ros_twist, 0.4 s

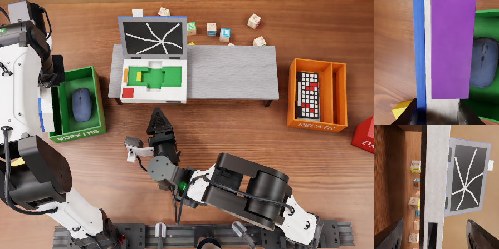R 306 111 107, 98 17 -10, 10 4 99, 56. L 377 395 192, 13 34 -93, 17 -93 -32, 31. Camera 24 27 902, 31 1 -95, -2 -100 -2

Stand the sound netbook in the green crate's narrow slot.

right_twist: {linear: {x: 0.000, y: 0.000, z: 0.000}, angular: {x: 0.00, y: 0.00, z: 0.00}}
right_gripper: {position: 0.056}
left_twist: {linear: {x: -0.001, y: 0.000, z: 0.003}, angular: {x: 0.01, y: 0.00, z: 0.00}}
left_gripper: {position: 0.000}
